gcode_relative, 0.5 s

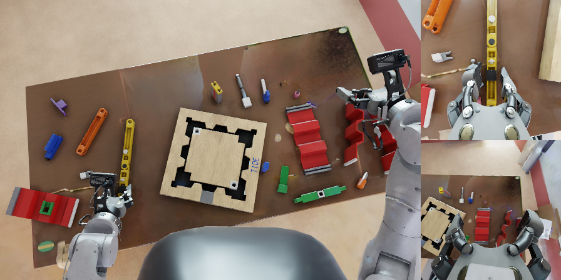R 557 -346 303, 78 21 -59, 27 -96 1, 121. L 307 301 29, 71 1 -70, 1 -100 -1, 39. Camera 190 16 1005, 28 1 -96, 4 -100 0

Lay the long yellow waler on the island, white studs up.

T2 G91 G1 X9.9 Y0.4 Z-10.2 A0.0 B0.0 C0.0 S37.8
